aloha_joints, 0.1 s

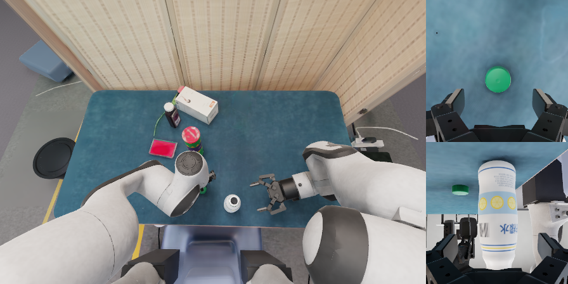R joints 11 18 -35 -144 55 89 -34, 313 -195 123, -20 92 -34, -98 -21 1, 85. L joints 10 1 -42 -151 3 152 -106, 365 24 97, 1 1 -100, 44 -90 0, 72. Camera 226 -52 870, 40 3 -92, 1 -100 -3
[0.170, 0.017, -0.726, -2.639, 0.056, 2.655, -1.844, 0.85, 0.187, 0.315, -0.611, -2.518, 0.952, 1.559, -0.586, 1.00]

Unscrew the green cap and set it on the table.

[0.166, -0.088, -0.740, -2.630, -0.106, 2.561, -1.723, 0.85, 0.187, 0.315, -0.611, -2.518, 0.952, 1.559, -0.586, 0.99]
